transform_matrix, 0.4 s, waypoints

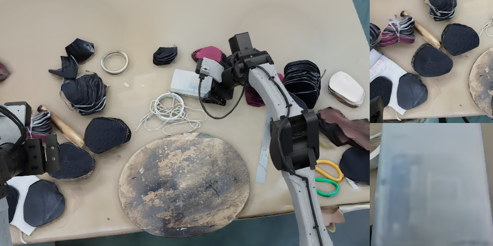R 554 -80 19, 15 60 -78, 96 -27 -2, 80. L 275 322 326, 50 0 -87, 1 -100 0, 98. Camera 4 36 1017, 40 -3 -91, -8 -100 0
right matrix: 0.224 0.962 0.155 0.554 0.750 -0.271 0.604 -0.080 0.623 -0.019 -0.782 0.019; gripper: 0.080
left matrix: 0.865 0.007 0.501 0.275 0.008 -1.000 0.000 0.322 0.501 0.004 -0.865 0.326; gripper: 0.098

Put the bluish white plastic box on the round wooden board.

right matrix: 0.199 0.965 0.169 0.555 0.749 -0.261 0.609 -0.077 0.632 0.005 -0.775 0.042; gripper: 0.061
left matrix: 0.865 0.007 0.502 0.275 0.008 -1.000 0.000 0.322 0.502 0.004 -0.865 0.326
